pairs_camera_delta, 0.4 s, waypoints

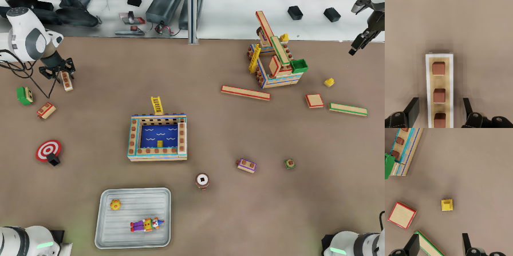R 647 -311 929, 0 46 89, 81 -52 27, 57. L -594 -232 1110, 0 47 88, 91 -37 19, 58. Camera 904, 1 -45 -89

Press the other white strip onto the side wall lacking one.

R: position x=+1 y=+0 z=+0 rotation rx=+0.2 ry=+0.1 rz=+0.0 grip=+1 | L: position x=+0 y=-1 z=+2 rotation rx=+0.7 ry=-0.2 rz=-0.2 grip=+1
